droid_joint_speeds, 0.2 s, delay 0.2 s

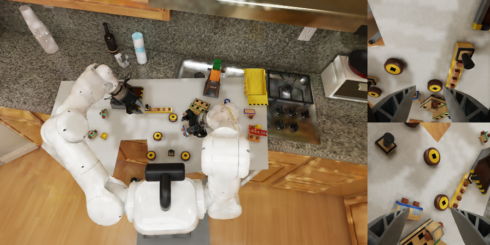R joints 82 -98 -99 -127 55 -49 -6, 380 -88 155, 29 50 -81, 64 53 56, 58. L joints -46 -64 72 -70 92 3 72, 481 141 146, -2 -50 -87, 100 1 -3, 36. Camera -117 -39 1085, 48 -3 -88, -3 -100 2

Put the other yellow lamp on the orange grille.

[-0.03, 0.21, 0.37, -0.14, 0.98, 0.37, 0.45, 0.35, 0.00, 0.00, 0.00, 0.00, 0.00, 0.00, 0.00, 0.57]
